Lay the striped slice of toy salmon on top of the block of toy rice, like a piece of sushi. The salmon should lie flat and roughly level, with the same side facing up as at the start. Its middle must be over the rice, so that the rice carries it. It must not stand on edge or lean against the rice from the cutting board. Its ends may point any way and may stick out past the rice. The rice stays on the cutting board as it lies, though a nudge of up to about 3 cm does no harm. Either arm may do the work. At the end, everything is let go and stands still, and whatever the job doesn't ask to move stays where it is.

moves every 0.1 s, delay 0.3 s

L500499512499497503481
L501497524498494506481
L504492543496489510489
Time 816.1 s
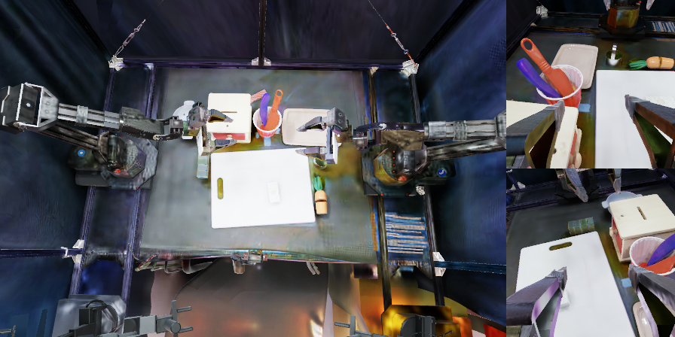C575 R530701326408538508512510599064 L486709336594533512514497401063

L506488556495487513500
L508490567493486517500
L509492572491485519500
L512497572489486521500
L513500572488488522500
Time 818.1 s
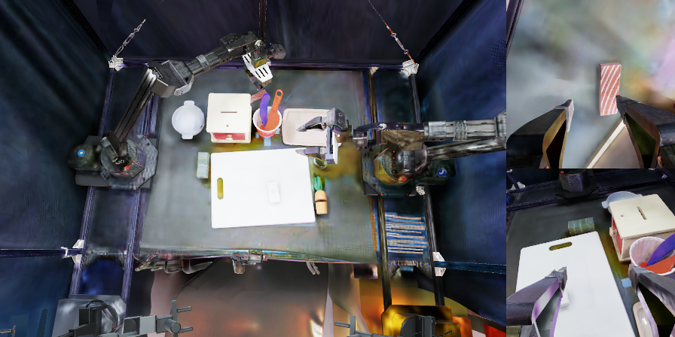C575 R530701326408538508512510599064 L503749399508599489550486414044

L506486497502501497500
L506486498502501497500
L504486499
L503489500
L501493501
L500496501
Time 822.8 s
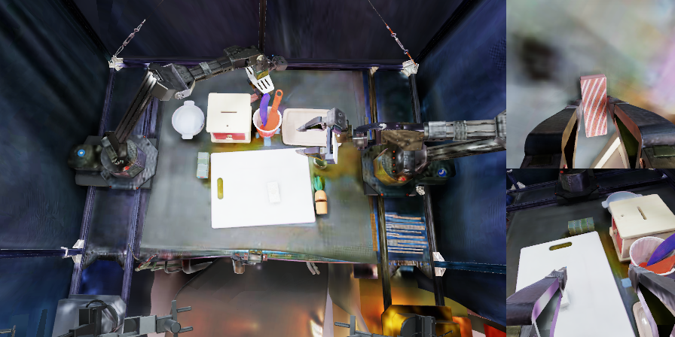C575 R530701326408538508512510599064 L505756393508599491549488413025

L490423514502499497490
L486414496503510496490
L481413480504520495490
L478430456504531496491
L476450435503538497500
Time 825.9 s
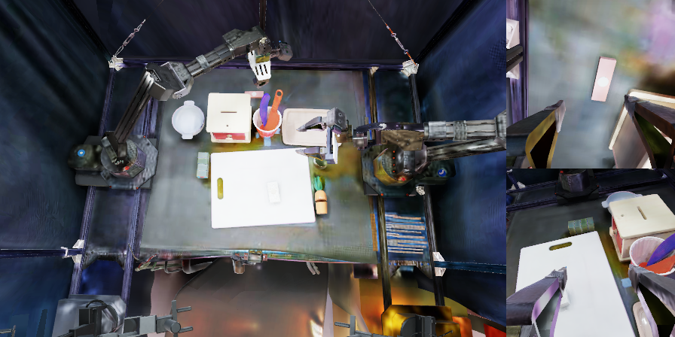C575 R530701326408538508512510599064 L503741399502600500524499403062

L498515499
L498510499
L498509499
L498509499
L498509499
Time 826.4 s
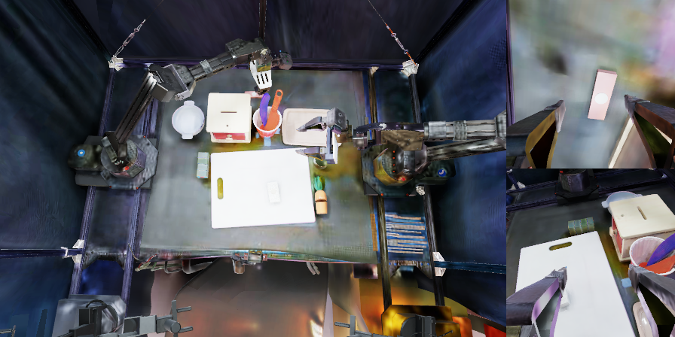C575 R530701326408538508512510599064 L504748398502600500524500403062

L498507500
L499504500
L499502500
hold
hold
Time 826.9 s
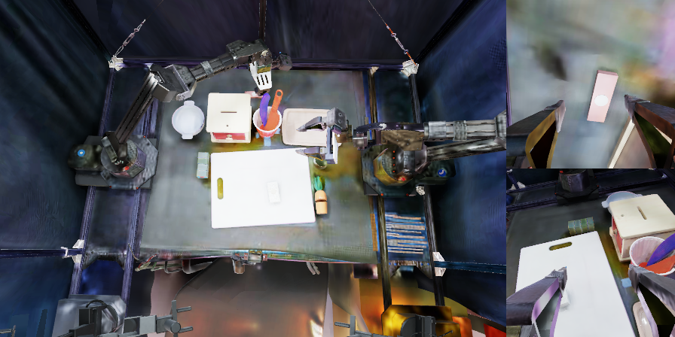C575 R530701326408538508512510599064 L504750397501600500525499403062

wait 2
L499502499
L498504498499499501500
L498504498
L498505498
L498507497
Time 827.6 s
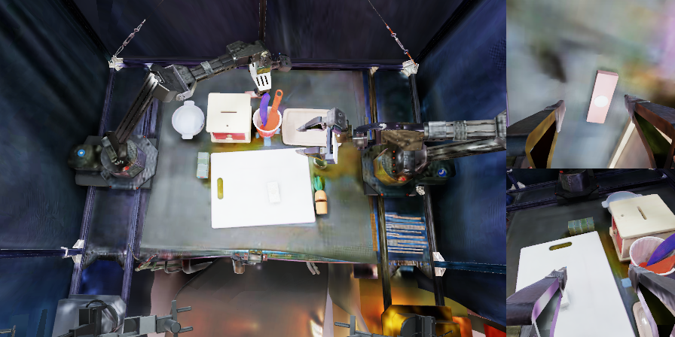C575 R530701326408538508512510599064 L503751397500600499525499403062

L499506497
L500506498
L501505498
L501505498
L501506498
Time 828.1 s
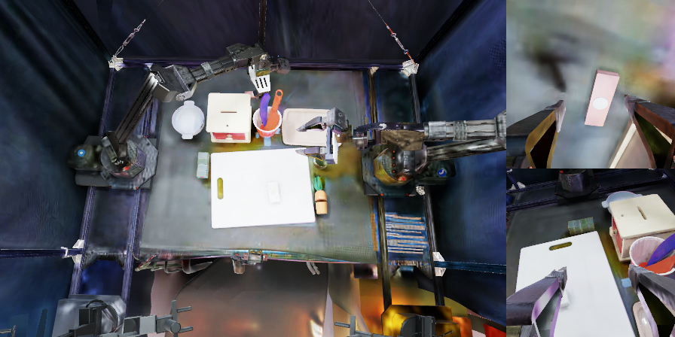C575 R530701326408538508512510599064 L502754396499600499526499403062

L501507498
L501508498
L500508498
L500507498
L501506498
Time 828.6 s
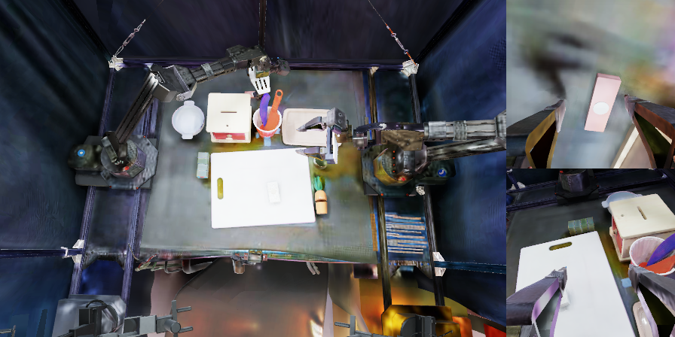C575 R530701326408538508512510599064 L502756396500600499526499403062

L501505498
L501505498
L500500500
hold
L499500500
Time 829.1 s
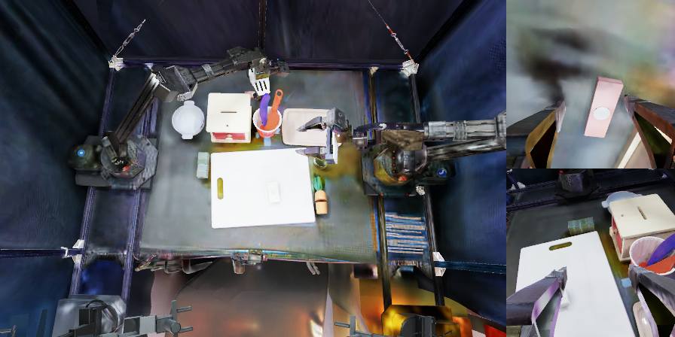C575 R530701326408538508512510599064 L502758396500600499526499403062

L499499500
L499498500
L499497500
L500496501
L500496501
L500496501
L501496502
L502496502
L502496502501500499481
L502496501501500499481
L501497502501500499489
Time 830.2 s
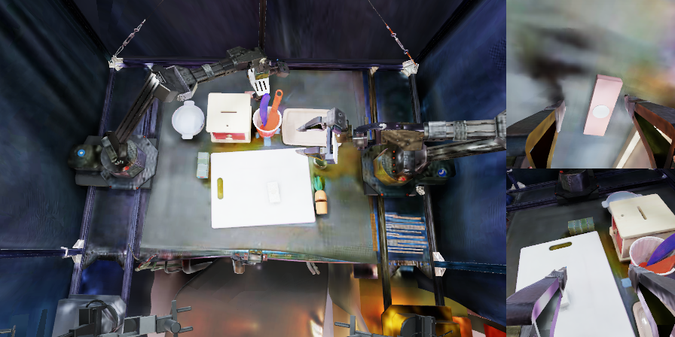C575 R530701326408538508512510599064 L502758396499600498526499403062

L501496502
L501496501
L501497500
L501497500
L500497501500500500460
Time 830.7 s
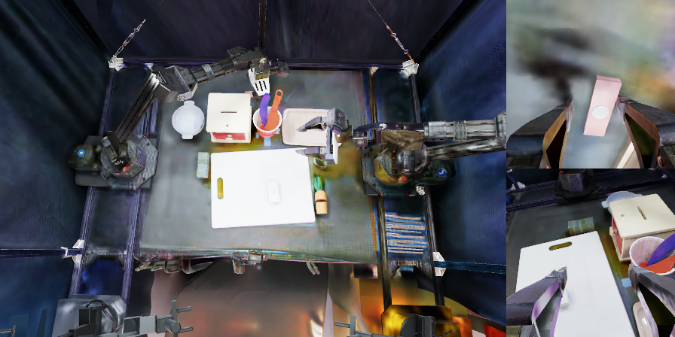C575 R530701326408538508512510599064 L502758396499600499526499403044

L500498500500500500460
L500499500500500500470
L501499500500500500475
L500499500500500500475
L500499501500500500475
L500500500
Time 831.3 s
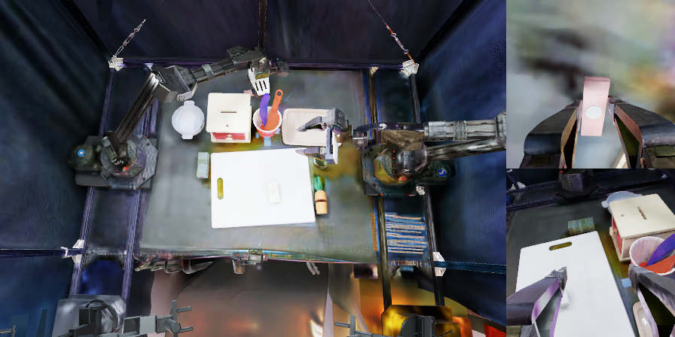C575 R530701326408538508512510599064 L502757396500600499526499403025

hold
hold
hold
L500500500500500500514
L500501500500500500508
L500501500500500500506
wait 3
L500502500500505500500
L499503500500511500500
L500503501500509500500
L499503500500504500500
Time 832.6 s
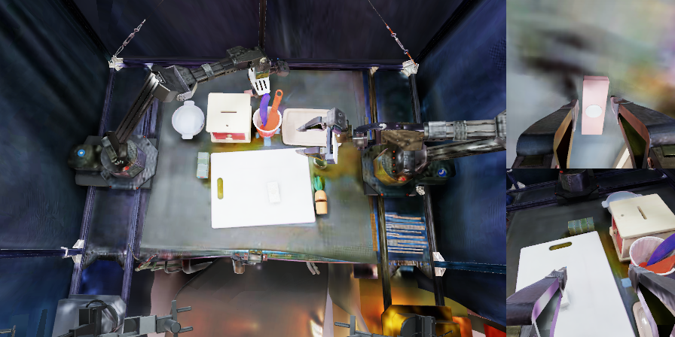C575 R530701326408538508512510599064 L502757396500600499525499403033

L498503499
L498503499
L498502499
L498501499
L498501499
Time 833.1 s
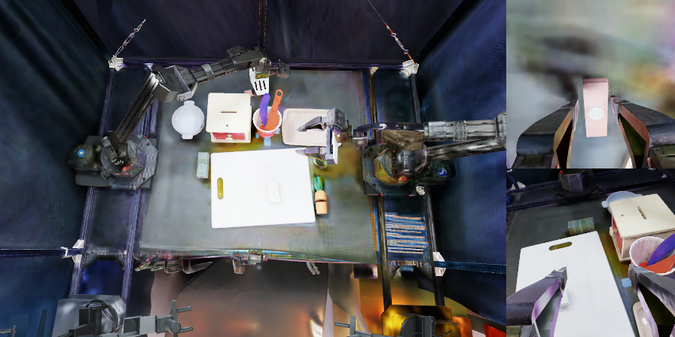C575 R530701326408538508512510599064 L502757397501600499517499401033

L498501499
hold
hold
hold
hold
L500500500500500500467
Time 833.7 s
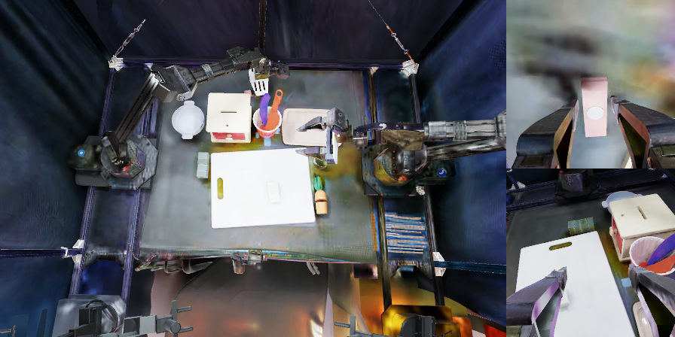C575 R530701326408538508512510599064 L502758396500600499516499401033

L501500500500500500467
L500500500500500500477
L500500500500500500477
L500500500500500500477
L501496502
L501493503
L503485506501500498490
L504480509503499496490
L502461512505498493490
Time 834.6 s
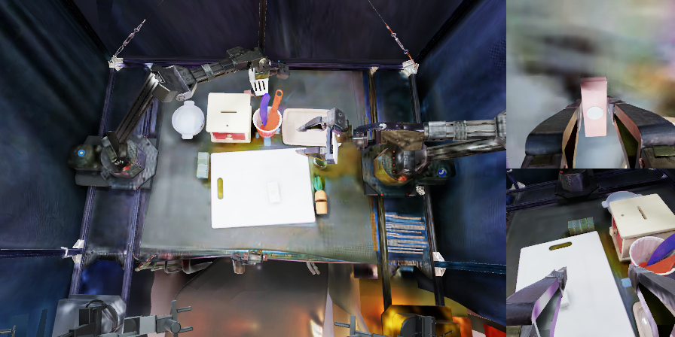C575 R530701326408538508512510599064 L502757396500600499516499401024

L500445515506497490490
L495434509506498490490
L491431503506498490490
L490432490508498484490
L489435479510498477490
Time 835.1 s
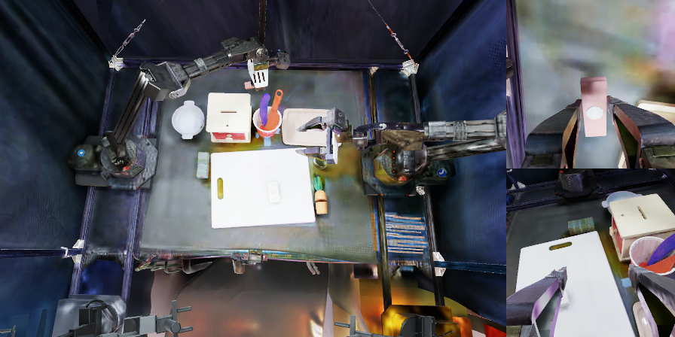C575 R530701326408538508512510599064 L503743399508600504517503402024

L489444464511498471490
L489454451510498468490
L491469438509501467490
L493479432508503467490
R495501496499498502482 L496489428506505468490
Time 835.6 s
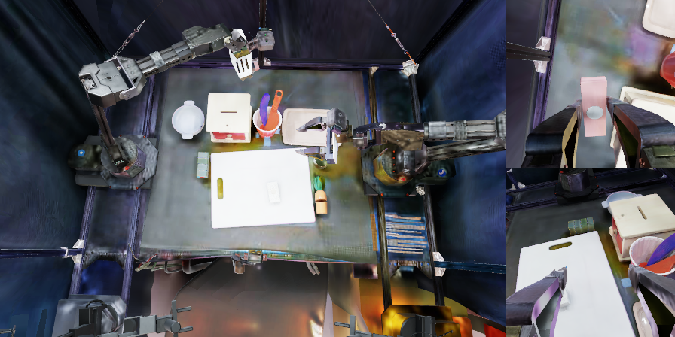C575 R530701326408538508512510599064 L497711390543588521523511403024

R491502492497495503482 L498494428504506469490
R484503487494493507490 L499501427502507471490
R479503484494492510500 L500504427501508472490
R475504482494493514500 L503508427499510474490
R473503480495495516500 L504509427498511475490
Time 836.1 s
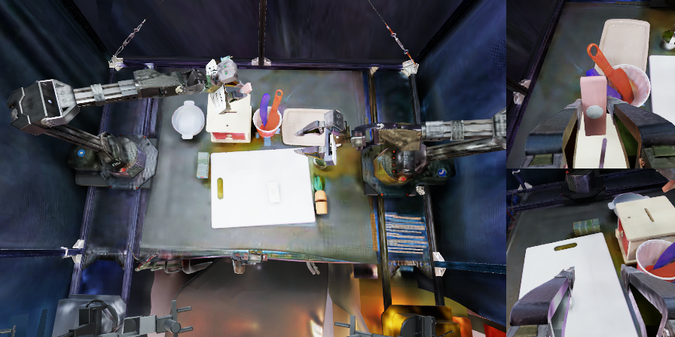C575 R528702323406535501506512599047 L494700359582552523521510403024

R472503478500498517500 L509510427498512477490
R473503477503501518500 L513511427498512479490
R476503480507504516500 L517515436497511483490
R479500484509507514500 L518517445498511486490
R483497489508507511500 L516517460499507493490
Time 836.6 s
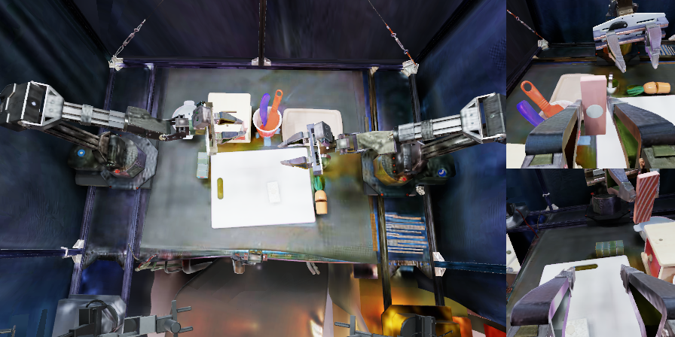C575 R515705314401514493494511599047 L496697327599513507507502400024

R486494492506506509500 L513517471500503499490
R492493497503504506500 L510514482
R496493498501502504500 L507512491
R497492499 L506512497
R498492498 L506511498
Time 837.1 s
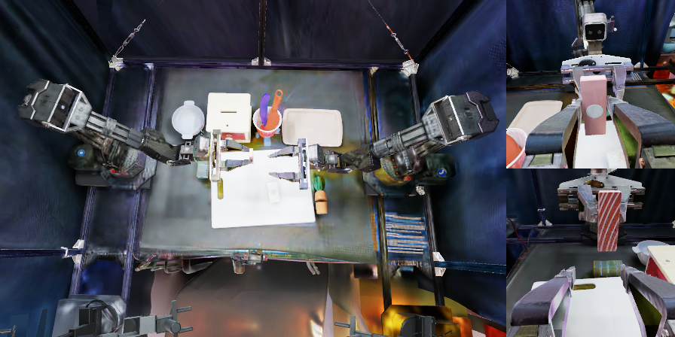C575 R510707309400502501501499600047 L500698311600498498498499400024

R498492498 L506511498
R498492498 L505512498
R498493498 L503509498
R499495498 L502505499
R500497500 L501502498
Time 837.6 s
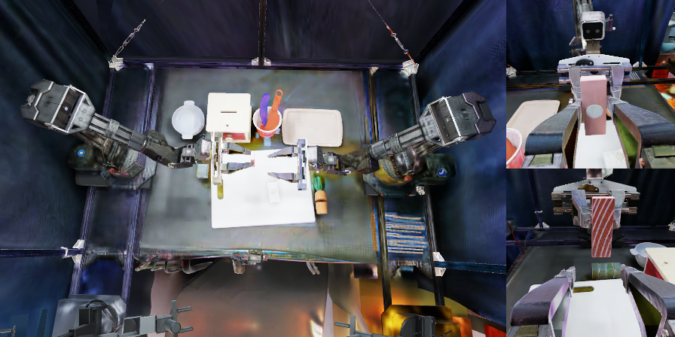C575 R509707310400501502502498600047 L501699310600499498498499400024

R500497500
R500498500
hold
hold
hold
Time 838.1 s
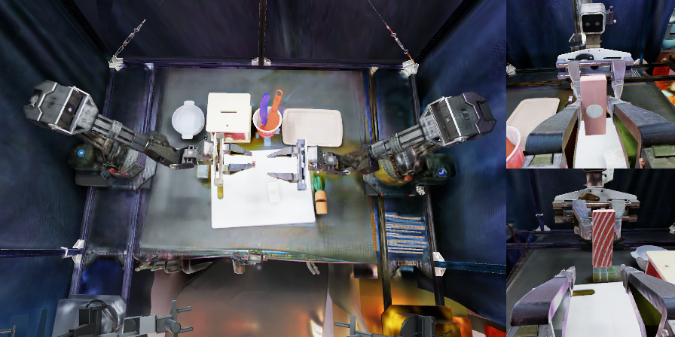C575 R509706309400499502502498600047 L502701309600500498498500400024

R491500502
R482500504
R477504506
R476506509
R481506508
R487506507
R493506505
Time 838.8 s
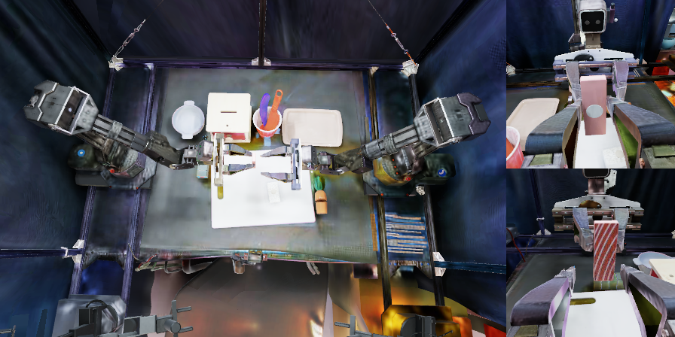C575 R502704309400498501501497600047 L502701309600500498498500400024

R497505504
R499505504
R499504504
R499504504
R499504504
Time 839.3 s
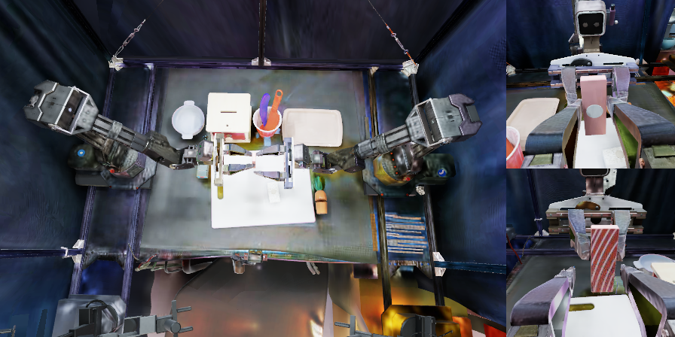C575 R499705310400498501501497600047 L502701309600500498498500400024

R499503504499501499460
R500503502499501499460
R500502501500500499468
R500502499500500499476
R500501500500500499476
R500501500500500500476
hold
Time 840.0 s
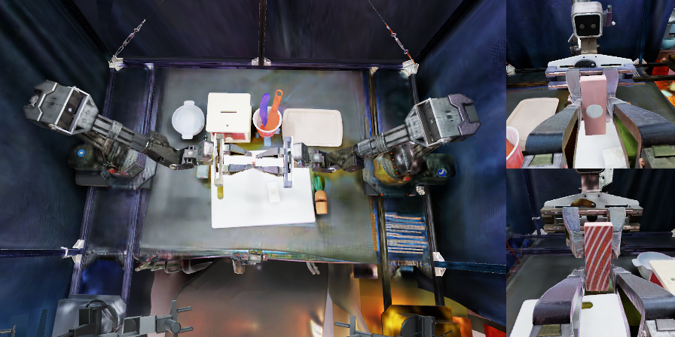C575 R498705311400499502502498600024 L502701309600500498498500400024

hold
hold
hold
hold
L500499500500500500523
L500499500500500500523
L500500500500500500519
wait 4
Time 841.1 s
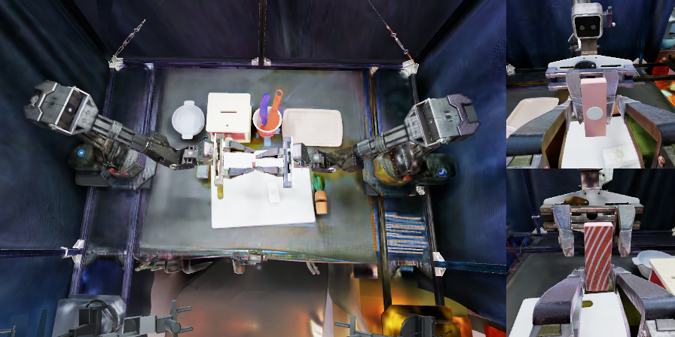C575 R498706311400500502502498600024 L502701309600501498498500400045

L489500502
L479500504
L462502508500501501500
L450504509
R503503498505499496490 L441505510500502500500
R505506496509497491490 L437506511499502499500
R509510493516494485490 L441507509499502498500
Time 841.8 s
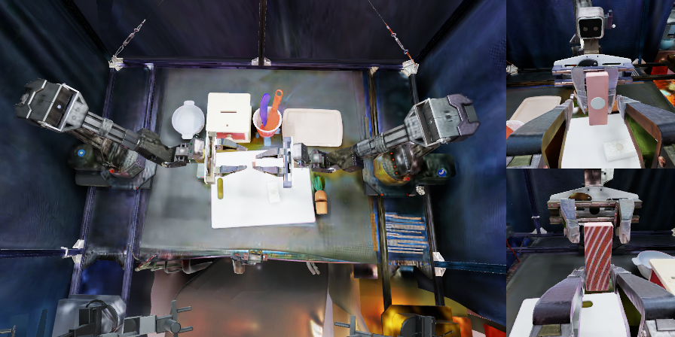C575 R498706311400499502502498600024 L491699312600499497497500400046

R511514492521492481490 L447507508499502498500
R514517491525489478490 L460509505
R514519491527487476490 L471510504499501500500
R513518491527485476490 L484511501
R513519492527483476490 L492511500
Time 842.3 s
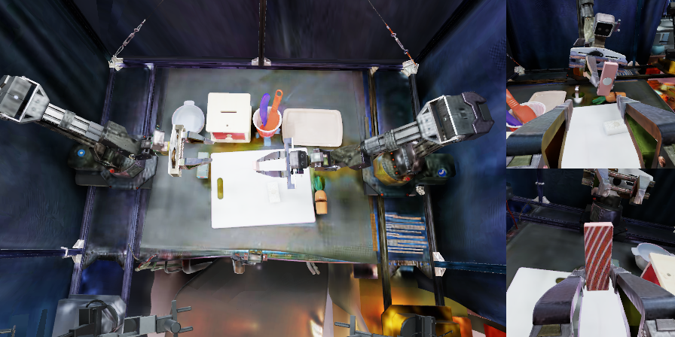C575 R501710308402519496492476597024 L470698316600494495495498400046

R513518492527481476490 L496510499501501503500
R512518492527479475490 L498510499501501503500
R512519492526476474490 L498511500501501503500
R512521490524475472490 L498512501501500503500
R512524489521473470490 L499508502
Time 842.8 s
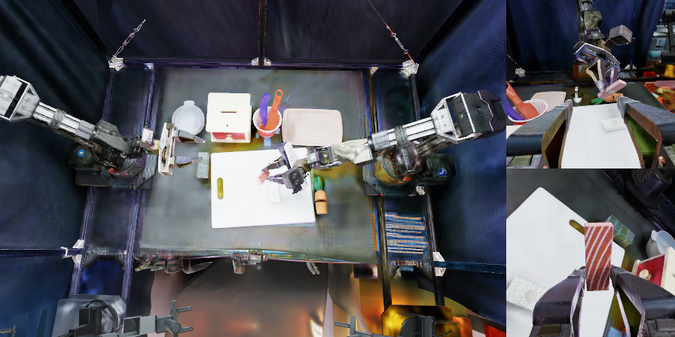C575 R507720305419557490454447572024 L465698316599491494494497400046

R511523490521472470490 L500505501
R511524492519470469490 L500503500
R510523492518469468490
R510523492514472467490
R509523494512475466490
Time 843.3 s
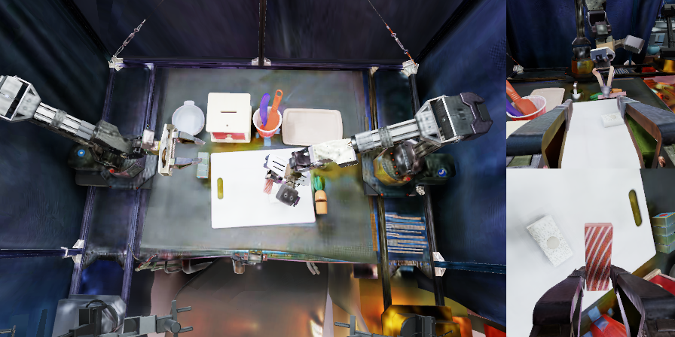C575 R512731302460591492409462519024 L464700316600494494493498400046

R507521495507485478490
R505518495503493490490
R502512495500497497490
R502509496
R502509497
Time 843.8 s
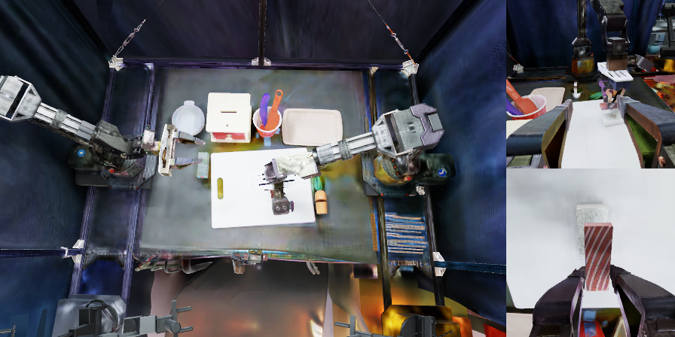C575 R515742301499600501401499486024 L464700316600494494493498400046

R502511497
R504511497
R505509498
R506508498
R506506498
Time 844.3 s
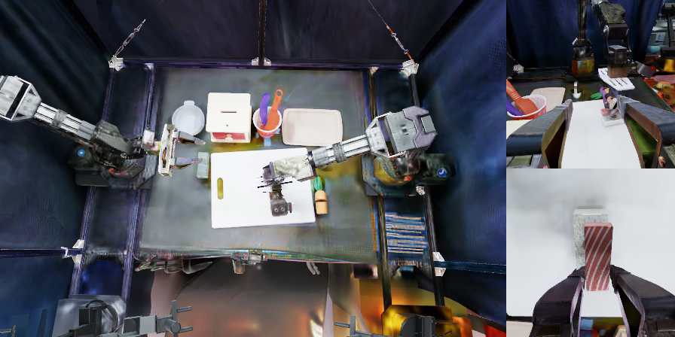C575 R514746301498600500401499485024 L464700316600494494494498400046

R506505498
R506504498
R506503498
R506502498
R506502498
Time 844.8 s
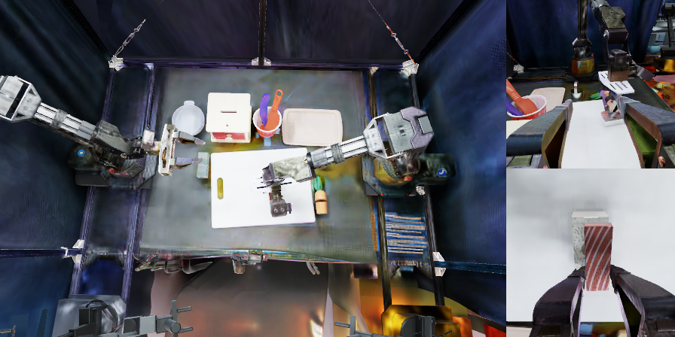C575 R514747301498600500401498485024 L464700316600494494494498400046

R505502498
R504501498
R503501498
hold
hold
hold
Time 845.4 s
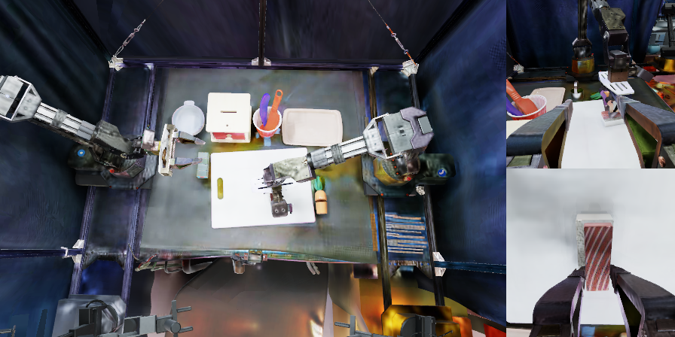C575 R515748300500600500401500484024 L464700316600494494494498400046

hold
R499501500
R499502500
R500502500500500500522
R500502500500500500522
R499501500500500501519
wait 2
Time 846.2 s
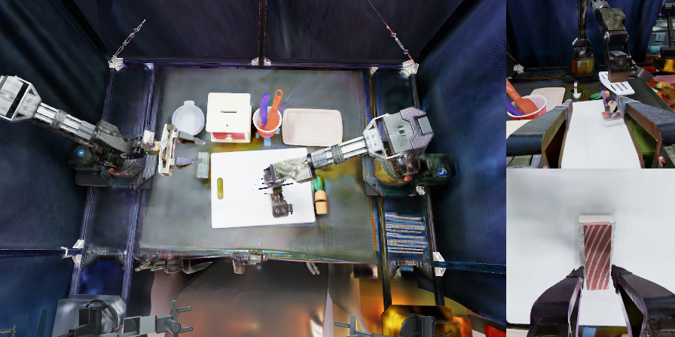C575 R516749300500600500401500484035 L464700316600494494494498400046

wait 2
R500492500
R501484500
R499466500
R497450500
R495444499
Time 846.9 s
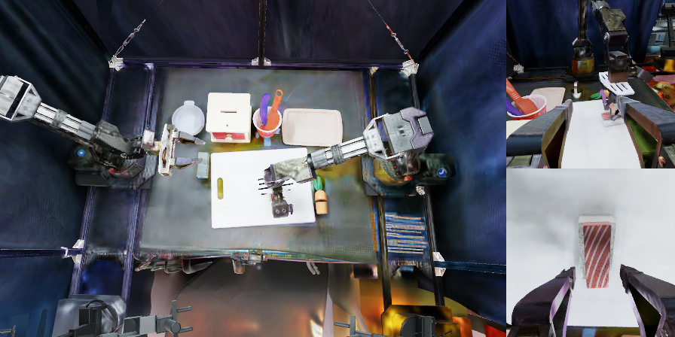C575 R517748300501600500401501484045 L464700316600494494494498400046

R495445499
R495463499
R495479499
R495488499
R495490499
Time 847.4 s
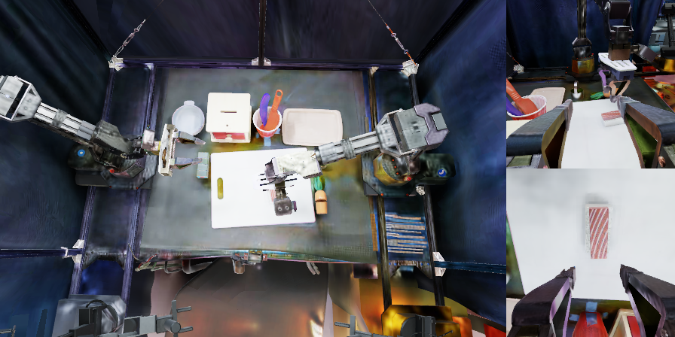C575 R517732300502600501401502484045 L464700316600494494494498400046

R495490499
R497493500
R498496500
R499498500
hold
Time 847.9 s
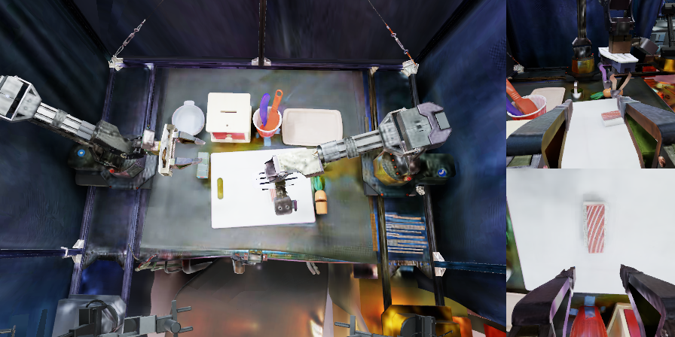C575 R516729300500600501401500484045 L464700316600494494494498400046

hold
hold
hold
hold
hold
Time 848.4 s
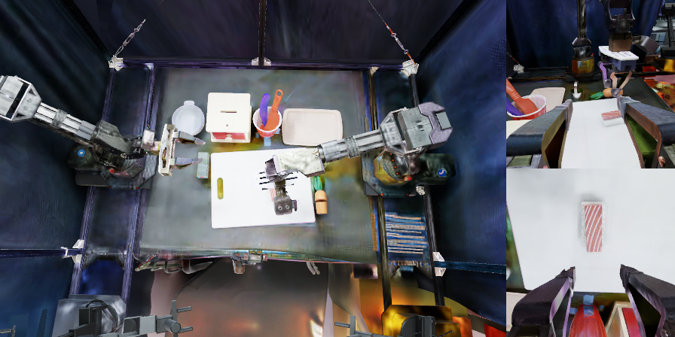C575 R516728300499600500401500484045 L464700316600494494494498400046

hold
hold
hold
hold
hold
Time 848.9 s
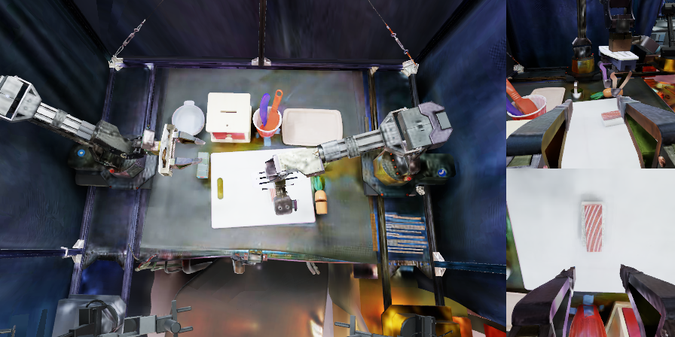C575 R516728300499600500401500484045 L464700316600494494494498400046

hold
hold
hold
